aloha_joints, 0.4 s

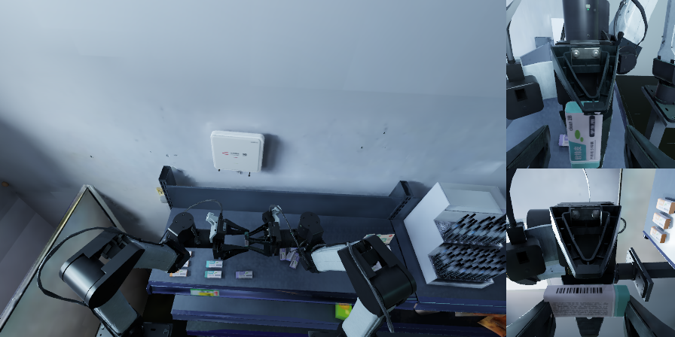R joints 27 99 32 66 -70 89, 237 -14 168, -12 99 -1, -1 -1 -100, 52. L joints -31 97 29 66 58 0, 240 2 169, 3 -100 -2, -100 -3 2, 56. Camera -110 -20 887, 67 1 -75, 4 -100 3
[-0.534, 1.685, 0.505, 1.157, 1.005, 0.002, 0.57, 0.466, 1.734, 0.563, 1.144, -1.226, 1.560, 0.53]

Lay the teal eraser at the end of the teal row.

[-0.532, 1.684, 0.504, 1.157, 1.009, 0.003, 0.10, 0.466, 1.734, 0.564, 1.143, -1.228, 1.560, 0.42]
